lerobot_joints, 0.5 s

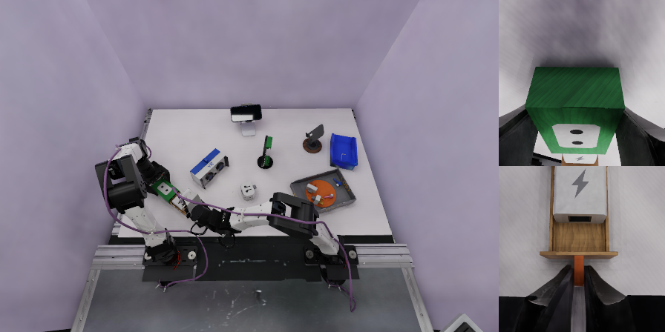R joints 79 126 78 13 22 15, 164 228 28, 53 67 -53, 79 -62 1, 8. L joints 20 109 70 -53 0 -32, 287 390 22, -2 -1 -100, 79 -61 -1, 64. Camera -173 11 951, 52 -1 -85, -1 -100 0
{"right_j1.pos": 79.1, "right_j2.pos": 125.8, "right_j3.pos": 77.7, "right_j4.pos": 12.9, "right_j5.pos": 22.3, "right_j6.pos": 14.8, "right_grip.pos": 9, "left_j1.pos": 20.4, "left_j2.pos": 109.1, "left_j3.pos": 70.5, "left_j4.pos": -53.4, "left_j5.pos": 0.3, "left_j6.pos": -32.2, "left_grip.pos": 74}

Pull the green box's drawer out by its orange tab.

{"right_j1.pos": 79.2, "right_j2.pos": 125.5, "right_j3.pos": 77.1, "right_j4.pos": 13.4, "right_j5.pos": 23.3, "right_j6.pos": 14.6, "right_grip.pos": 25, "left_j1.pos": 20.3, "left_j2.pos": 109.2, "left_j3.pos": 70.6, "left_j4.pos": -53.1, "left_j5.pos": 0.0, "left_j6.pos": -32.3, "left_grip.pos": 63}
